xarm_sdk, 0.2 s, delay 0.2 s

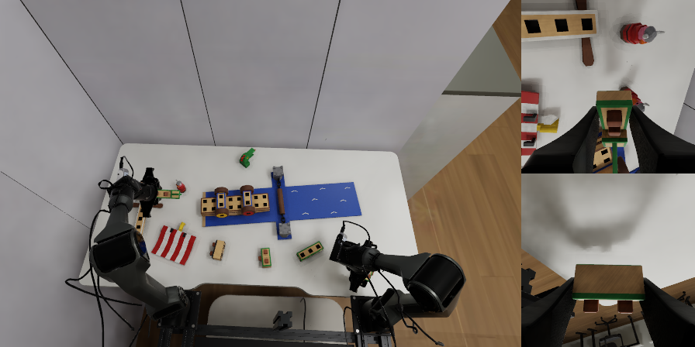R 125 -299 64, 0 -47 -88, 90 -38 20, 63. L 361 418 128, 37 -8 -93, 93 -1 37, 31. Camera -82 42 1089, 48 1 -88, 2 -100 0
right.set_servo_cartesian([125.0, -299.0, 64.2, 167.3, 25.0, 61.6])
right.set_gripper_position(536)
left.set_servo_cartesian([360.7, 418.4, 128.1, 158.1, 3.9, 87.8])
left.set_gripper_position(261)

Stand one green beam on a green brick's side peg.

right.set_servo_cartesian([127.5, -242.5, 81.1, 175.0, 10.8, 28.9])
right.set_gripper_position(420)
left.set_servo_cartesian([419.0, 415.7, 153.4, 153.6, -24.3, 64.2])
left.set_gripper_position(153)
